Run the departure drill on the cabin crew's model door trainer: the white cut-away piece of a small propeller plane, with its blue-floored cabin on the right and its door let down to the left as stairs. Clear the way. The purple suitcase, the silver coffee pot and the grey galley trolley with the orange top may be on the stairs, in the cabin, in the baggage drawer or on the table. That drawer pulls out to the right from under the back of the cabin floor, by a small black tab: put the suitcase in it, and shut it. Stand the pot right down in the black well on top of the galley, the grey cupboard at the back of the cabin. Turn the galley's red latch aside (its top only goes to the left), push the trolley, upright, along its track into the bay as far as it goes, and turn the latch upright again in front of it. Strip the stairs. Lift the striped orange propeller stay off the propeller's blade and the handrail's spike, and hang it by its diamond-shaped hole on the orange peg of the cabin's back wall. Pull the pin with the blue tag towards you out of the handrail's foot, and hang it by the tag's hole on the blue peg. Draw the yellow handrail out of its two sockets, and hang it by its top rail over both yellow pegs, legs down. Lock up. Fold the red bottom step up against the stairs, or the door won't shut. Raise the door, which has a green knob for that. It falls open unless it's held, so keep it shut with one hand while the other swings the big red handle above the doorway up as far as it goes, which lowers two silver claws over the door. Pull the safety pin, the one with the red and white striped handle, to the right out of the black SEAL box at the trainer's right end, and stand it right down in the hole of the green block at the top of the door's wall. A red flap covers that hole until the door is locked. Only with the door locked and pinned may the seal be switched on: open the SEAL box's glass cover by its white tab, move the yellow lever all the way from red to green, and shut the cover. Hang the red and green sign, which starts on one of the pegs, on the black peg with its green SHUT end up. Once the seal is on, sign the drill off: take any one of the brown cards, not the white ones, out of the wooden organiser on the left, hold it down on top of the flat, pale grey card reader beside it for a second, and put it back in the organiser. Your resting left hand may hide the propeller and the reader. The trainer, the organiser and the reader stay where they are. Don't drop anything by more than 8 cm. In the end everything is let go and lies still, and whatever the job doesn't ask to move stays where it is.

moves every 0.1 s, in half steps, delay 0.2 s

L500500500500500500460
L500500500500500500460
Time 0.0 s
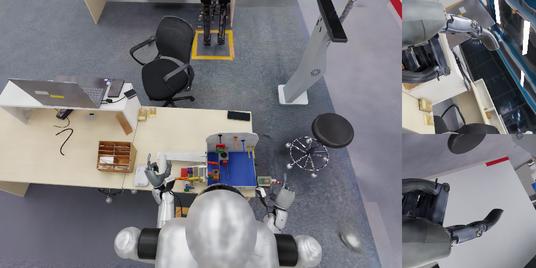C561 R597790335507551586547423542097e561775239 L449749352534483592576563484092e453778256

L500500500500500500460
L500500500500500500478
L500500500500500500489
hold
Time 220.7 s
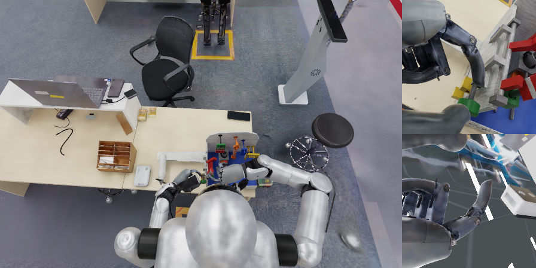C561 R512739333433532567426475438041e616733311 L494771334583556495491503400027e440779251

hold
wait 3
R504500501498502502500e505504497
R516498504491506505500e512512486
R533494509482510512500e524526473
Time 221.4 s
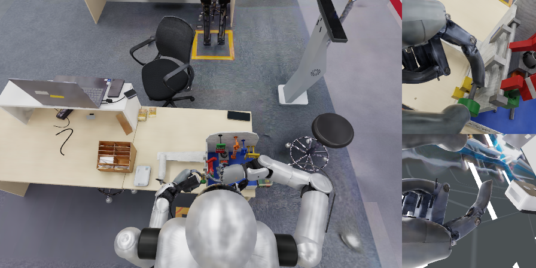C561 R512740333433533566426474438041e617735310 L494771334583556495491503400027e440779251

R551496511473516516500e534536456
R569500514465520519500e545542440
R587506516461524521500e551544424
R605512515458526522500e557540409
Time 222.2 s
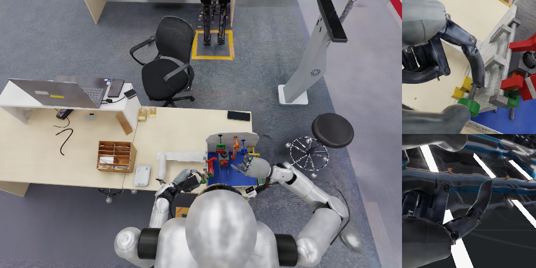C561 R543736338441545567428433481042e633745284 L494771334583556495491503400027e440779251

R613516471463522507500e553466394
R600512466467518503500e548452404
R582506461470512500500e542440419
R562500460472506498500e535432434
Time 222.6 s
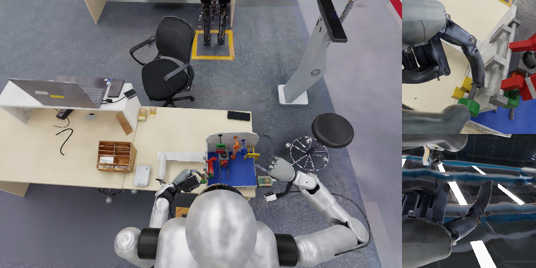C561 R567736334447555564433426508042e643740265 L494771334583556495491503400027e440779251

R544496462474502496500e529430452
R527494465476500497500e523432465
R514494470480496497500e517440478
R506496475482494496500e512450490
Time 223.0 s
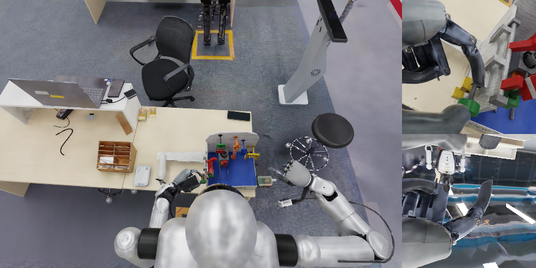C561 R577732327448566555434429523042e650727254 L494771334583556495491503400027e440779251

R501498482488496496500e507462495
R498502488492498499500e504478499
R497504494e502492500
R498502498
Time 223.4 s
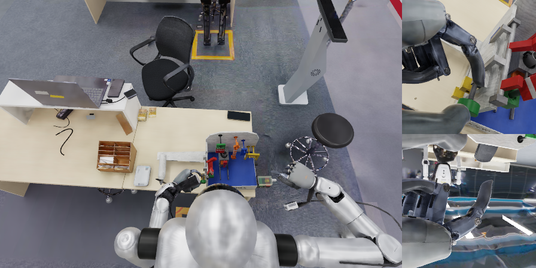C561 R578731324448570549433431526042e651721252 L494771334583556495491503400027e440779251

hold
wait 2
R505504505498502502500e500506500
R525516524493512507500e497522495
R550534549484526516500e490548488
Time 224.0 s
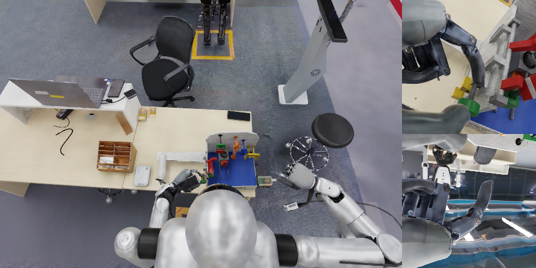C561 R578731324448570549433431527042e651722252 L494771334583556495491503400027e440779251

R573556567474538525500e482572483
R591582571467546534500e471588480
R600612567460552541500e459600476
R596642552453552546500e447608476
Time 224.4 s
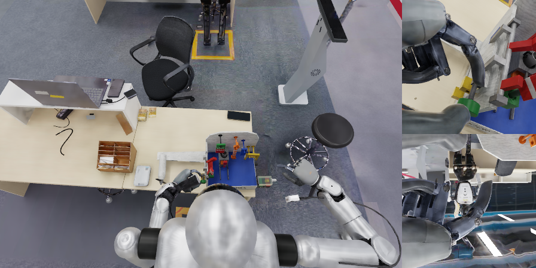C561 R592742336449571549453430553042e647733249 L494771334583556495491503400027e440779251

R583670530449550549500e435608477
R559688508446548553500e424602479
R530694488446542553500e418594480
R500690472448534551500e415584484
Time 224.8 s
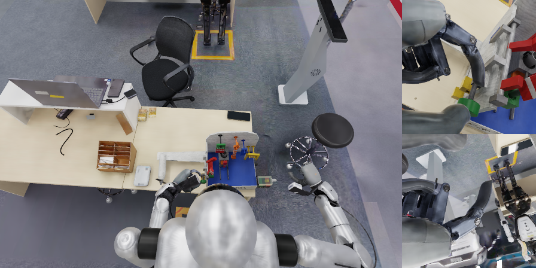C561 R610779343441569542505452587042e635754245 L494771334583556495491503400027e440779251

R477670462453528548500e419570489
R463642460462524541500e428554492
R460604466472516530500e442538494
R471562478483508520500e464524497
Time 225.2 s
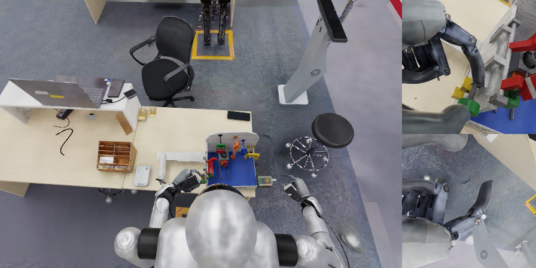C561 R608809337429562534530483594042e623765243 L494771334583556495491503400027e440779251

R487524492493504509500e484510500
R496506499
hold
hold
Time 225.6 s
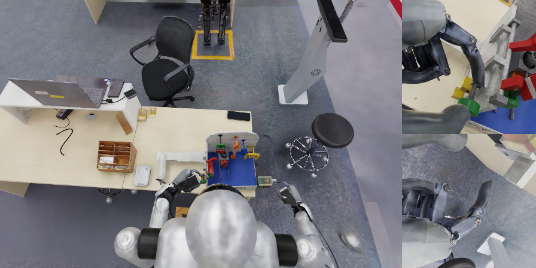C561 R605817334426559532535493594042e617769242 L494771334583556495491503400027e440779251

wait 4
R488484500
R476468501500498498500
R480452495501498496500
R489440494501496494500
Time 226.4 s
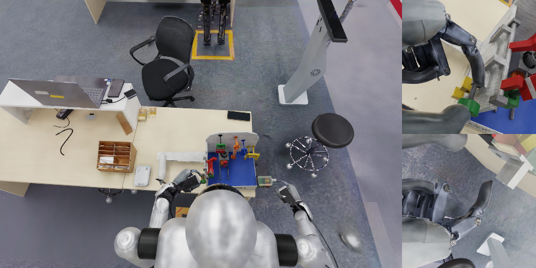C561 R602813335426559532535493593042e618767240 L494771334583556495491503400027e440779251

R478434495501492494500
R471436494499492494500
R461440492499492496500
R453446491499492496500
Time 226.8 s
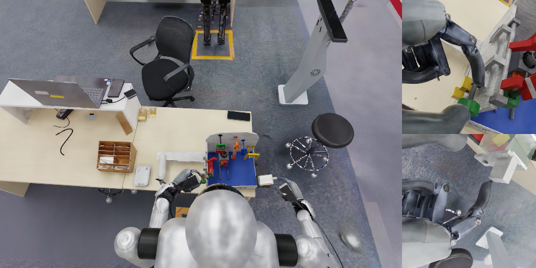C561 R601801335429563532534491594042e621765236 L494771334583556495491503400027e440779251

R447456491497492495500
R448460495499494494500
R458472496
R470484496
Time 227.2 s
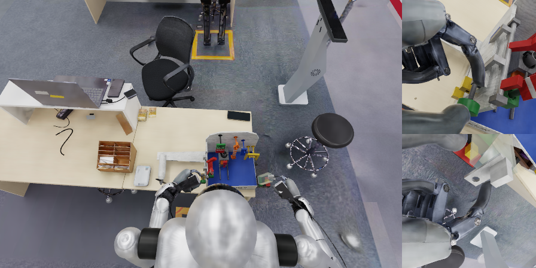C561 R591791334430565528530491595042e623763233 L494771334583556495491503400027e440779251

R478492497498498498500
R480494497
R482494499
R482492499
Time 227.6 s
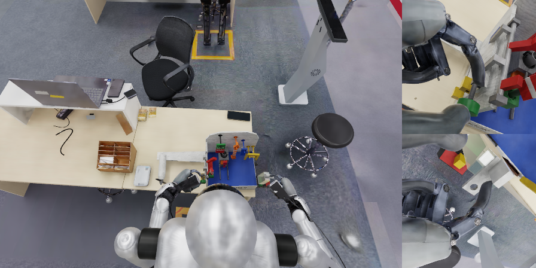C561 R586788334430567527528491596042e622763233 L494771334583556495491503400027e440779251

R486494500500500498500
R486496500
R486496500
R488496500
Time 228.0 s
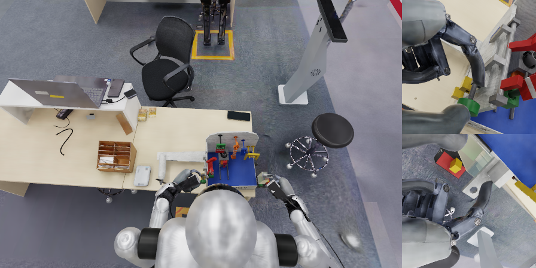C561 R583787334431568527528491596042e622764233 L494771334583556495491503400027e440779251

R488498498500498500500
R490498499
R490498501
R488498500500498498500
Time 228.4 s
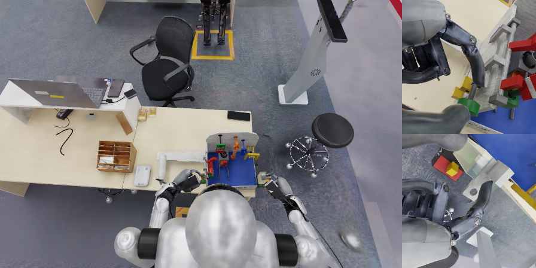C561 R581787334431568526527491596042e621764234 L494771334583556495491503400027e440779251

R488498500
R490498501
R490498501
R490498499
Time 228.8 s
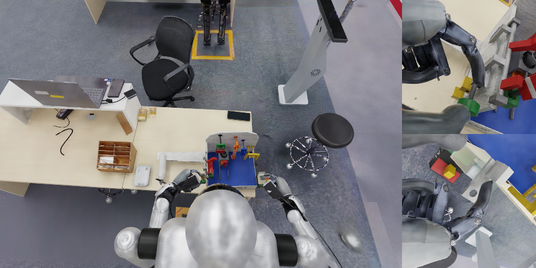C561 R579786334431568526527491596042e620765234 L494771334583556495491503400027e440779251

R488498498
R488498498500500498500
R492498501
hold
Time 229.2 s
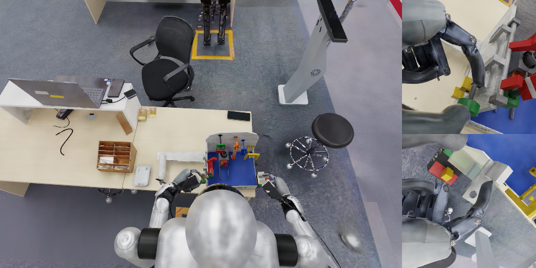C561 R577786334432569526527490596042e620765234 L494771334583556495491503400027e440779251

hold
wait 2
R508492499
R518482499
R533470507503486506500
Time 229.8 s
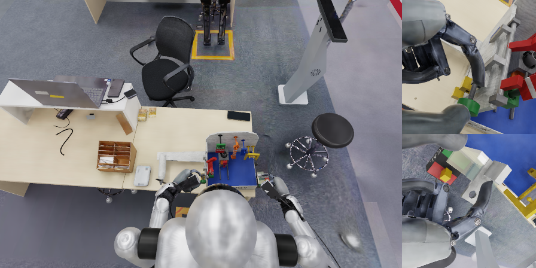C561 R577785334432568526527490596042e621765235 L494771334583556495491503400028e440779251

R541464512504470513500
R550460519506468513500
R550458521508468513500
R532476515505482507500
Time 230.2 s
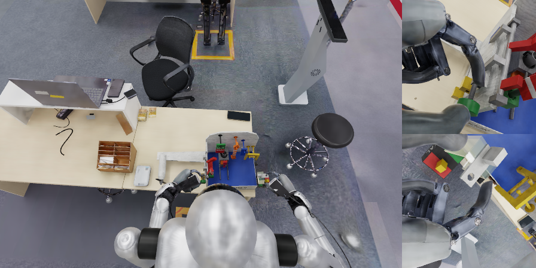C561 R583778336422560515511489599042e627761238 L494771334583556495491503400028e440779251

R517492510
hold
hold
hold
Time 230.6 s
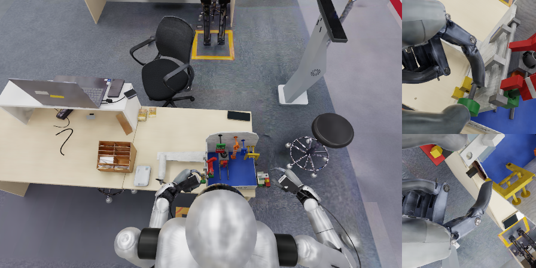C561 R587775338419558511504487599042e632758242 L494771334583556495491503400028e440779251

R508510503500502498500e500500500
R521540509501508496500e494508503
R537578513499512492500e485516504
R543608508497514490500e475524507
R540624500498514486500e471528508
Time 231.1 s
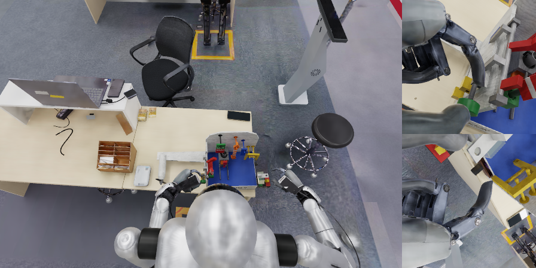C561 R591783339422561514507487599042e630759243 L494771334583556495491503400028e440779251

R530628486496510483500e468528510
R517618476496504485500e470526510
R508594475496500487500e477520509
R503558482497500492500e485514508
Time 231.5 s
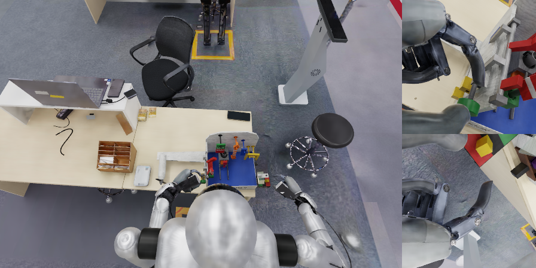C561 R598811335431571517512488599042e625764244 L494771334583556495491503400028e440779251

R501522496e494506503
R500504500
hold
hold
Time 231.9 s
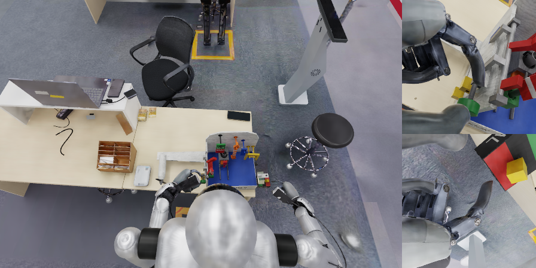C561 R598816334433573516511489599042e623765245 L494771334583556495491503400028e440779251

hold
R490496501
R482492499
R480492499500498502500
R482496497
R484496498499500504500
